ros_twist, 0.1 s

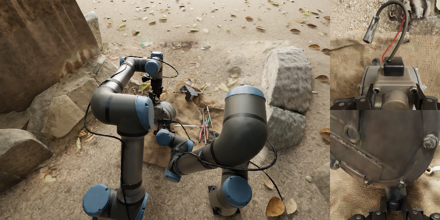R 422 -5 34, 61 -7 -79, -11 -99 0, 23. L 594 48 153, -35 8 -93, 77 -55 -33, 52. Camera -121 22 964, 62 -3 -79, -5 -100 0

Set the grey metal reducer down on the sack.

right_twist: {linear: {x: -0.001, y: -0.008, z: -0.011}, angular: {x: -0.02, y: 0.00, z: -0.01}}
right_gripper: {position: 0.000}
left_twist: {linear: {x: -0.002, y: 0.007, z: -0.001}, angular: {x: 0.00, y: 0.00, z: 0.00}}
left_gripper: {position: 0.011}
